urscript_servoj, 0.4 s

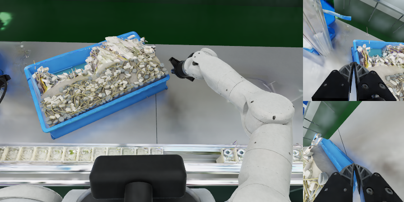R joints -10 -59 -9 -55 153 21 -28, 657 -141 93, 54 32 -78, -35 -76 -55, 0. L joints -75 -19 101 -86 -131 23 4, 485 534 203, 67 2 -74, 32 -91 27, 0. Camera -5 -6 850, 55 -3 -84, -1 -100 3
servoj([-0.1698, -1.0264, -0.1603, -0.9599, 2.6702, 0.3598, -0.4958]) # right
rq_move(255) # right
servoj([-1.3093, -0.3276, 1.7560, -1.4957, -2.2947, 0.4045, 0.0756]) # left
rq_move(255) # left

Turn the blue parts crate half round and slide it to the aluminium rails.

servoj([-0.1686, -1.0277, -0.1605, -0.9608, 2.6715, 0.3616, -0.5007]) # right
